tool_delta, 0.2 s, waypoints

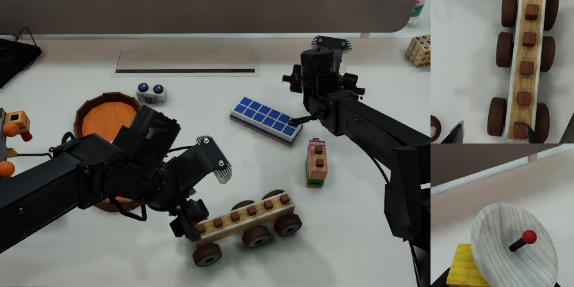R 238 611 664, 29 44 85, 95 -1 -32, 62. L -41 571 314, 45 85 26, 47 2 -88, 48. Camera 698, -1 79 61, 100 2 0

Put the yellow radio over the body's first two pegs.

R511496429512503496485 L475490454504507491499
